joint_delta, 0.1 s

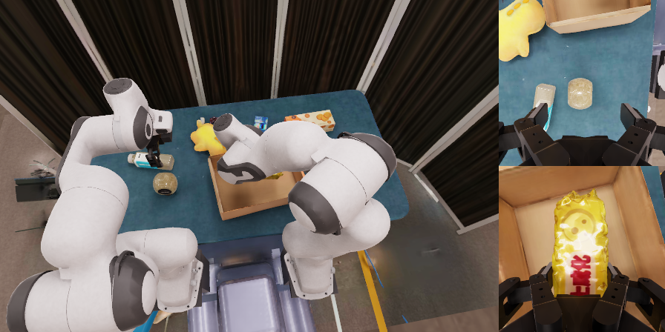R joints 5 -9 30 -151 -13 131 94, 326 -78 149, -3 -32 -95, -100 9 0, 57. L joints 1 -40 1 -153 -1 113 46, 332 253 314, -1 -3 -100, -100 -2 1, 85. Camera -185 -22 1155, 46 -3 -88, -8 -100 -1

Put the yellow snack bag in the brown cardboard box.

R480590505496412570580499
